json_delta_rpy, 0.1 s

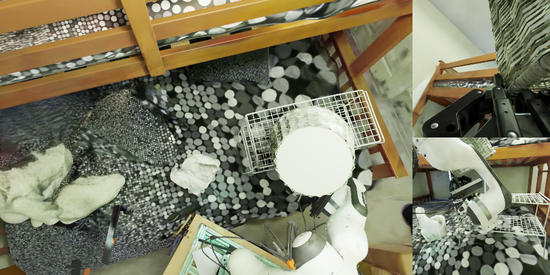R 74 -403 529, 70 21 69, -4 -94 33, 11. Camera 277 -159 1506, 12 -22 -97, -88 -48 0

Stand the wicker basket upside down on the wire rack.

{"arm": {"position": {"x": -6.4, "y": -5.9, "z": -21.8}, "rotation": {"roll": 3.7, "pitch": 0.5, "yaw": 2.8}, "grip": 0.00}}
